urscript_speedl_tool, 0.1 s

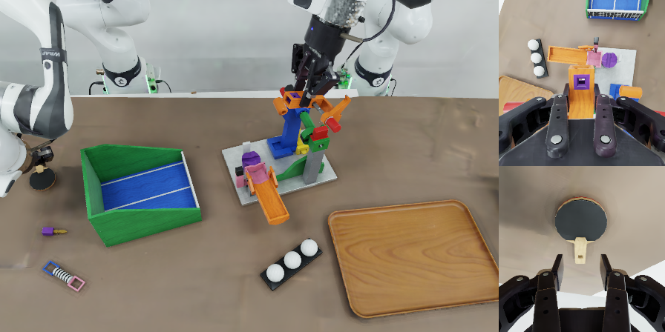R -543 841 591, -23 85 47, -89 1 -45, 44. L 121 577 587, -23 94 -23, -41 12 90, 31. Camera 896, 2 82 58, 100 -2 0

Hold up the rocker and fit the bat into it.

speedl(in_tool([-0.005, -0.023, 0.002, 0.07, -0.03, 0.01]), a=5) # right
rq_move(129) # right
speedl(in_tool([0.174, 0.211, 0.062, -0.56, 0.67, 0.88]), a=5) # left
rq_move(255) # left
